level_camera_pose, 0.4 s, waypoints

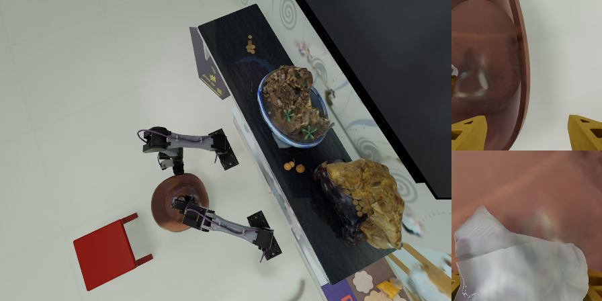R -262 1417 -44, -34 93 10, 28 0 96, 61. L -304 1317 173, -19 90 -38, -28 32 90, 58. Camera 1055, 0 98 22, 100 0 0
R435854239466593510528500596061 L424829293481590462472532590058

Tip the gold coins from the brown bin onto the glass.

R434866241468594509530501595088 L423822295478588459468534589060
